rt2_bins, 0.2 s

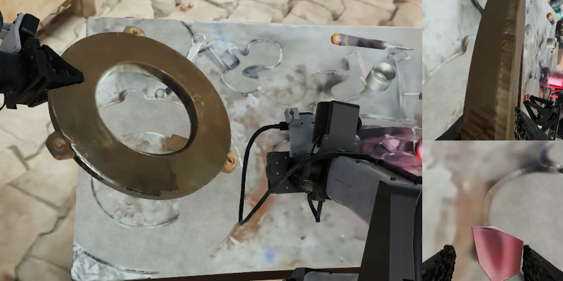R 264 -262 18, 50 4 -86, 5 -100 -1, 54. L 377 98 116, 32 -77 -56, 1 -58 81, 31. Camera -119 2 719, 53 -16 -83, -9 -99 14

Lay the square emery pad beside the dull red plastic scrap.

0 127 128 145 128 130 129 108 128 128 128 128 128 128 255
